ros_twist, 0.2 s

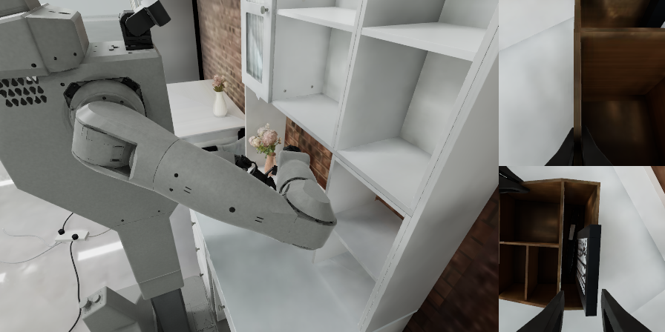R 584 -20 220, 31 25 -92, 83 -54 14, 31. L 587 143 75, 65 -45 -62, -57 -82 0, 5. Camera 76 -779 940, 31 77 -56, 93 -37 0

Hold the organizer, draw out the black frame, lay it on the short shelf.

right_twist: {linear: {x: 0.031, y: -0.012, z: -0.049}, angular: {x: 0.04, y: 0.13, z: -0.04}}
right_gripper: {position: 0.055}
left_twist: {linear: {x: 0.000, y: 0.000, z: 0.000}, angular: {x: 0.00, y: 0.00, z: 0.00}}
left_gripper: {position: 0.000}
